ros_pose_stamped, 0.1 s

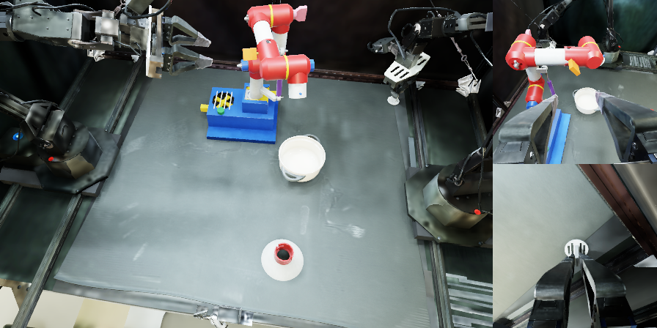R 350 -375 29, 0 0 -100, 73 -68 0, 4. L 84 104 345, 26 -92 -30, -96 -28 2, 48. Camera -426 -59 777, 53 9 -84, 15 -99 -2
right_pose: {position: {x: 0.3496, y: -0.3748, z: 0.0290}, orientation: {x: 0.916, y: 0.401, z: -0.001, w: 0.001}}
right_gripper: {position: 0.0036}
left_pose: {position: {x: 0.0843, y: 0.1043, z: 0.3455}, orientation: {x: 0.647, y: -0.479, z: 0.469, w: 0.364}}
left_gripper: {position: 0.0477}

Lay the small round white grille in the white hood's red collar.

right_pose: {position: {x: 0.3499, y: -0.3747, z: 0.0363}, orientation: {x: 0.917, y: 0.400, z: -0.001, w: 0.001}}
right_gripper: {position: 0.0000}
left_pose: {position: {x: 0.0844, y: 0.1044, z: 0.3457}, orientation: {x: 0.647, y: -0.479, z: 0.469, w: 0.364}}
